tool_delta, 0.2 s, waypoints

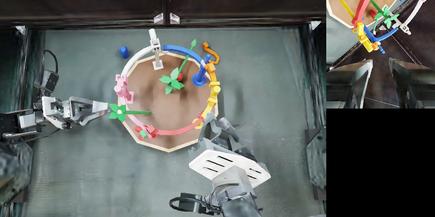R 92 457 77, -14 56 82, -77 -58 26, 25. L -141 560 125, 98 0 22, 0 100 -1, 21. Camera 718, -1 98 22, 100 1 0

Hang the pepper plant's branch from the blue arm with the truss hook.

R475485522509502514501 L501501499500501500501
